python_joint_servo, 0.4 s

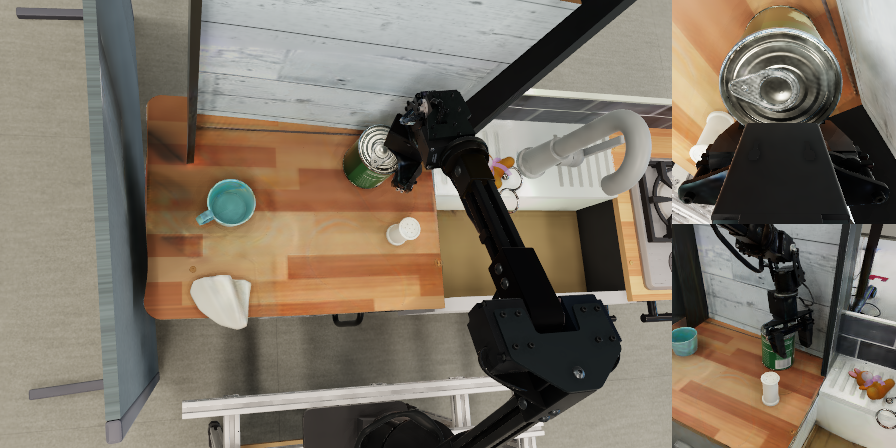R joints 6 26 4 -10 66 -57, 357 5 65, -7 -18 -98, 92 -39 1, 46. Camera 126 266 710, 21 -24 -95, 4 -97 26
arm.servo_j([0.107, 0.459, 0.067, -0.179, 1.145, -1.002])
arm.gripper.move(0.046)

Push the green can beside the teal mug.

arm.servo_j([0.255, 0.443, 0.114, -0.206, 1.049, -1.362])
